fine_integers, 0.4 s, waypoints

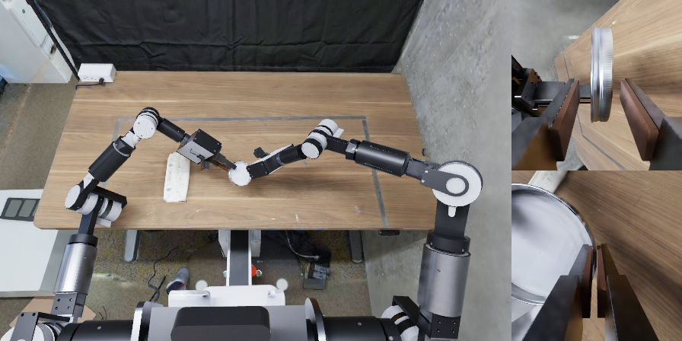R 520 -49 143, 20 56 -81, 62 -71 -34, 3. L 509 19 174, -28 -77 -57, 20 53 -82, 28. Camera 43 -45 1098, 44 -2 -90, -1 -100 2
51976,-4881,14298,-24707,-7861,-5192,280,50917,1939,17406,-4710,-26073,13714,2846

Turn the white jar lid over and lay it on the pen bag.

51978,-4872,14308,-24719,-7856,-5199,0,50879,1834,17281,-4600,-26063,13668,1635
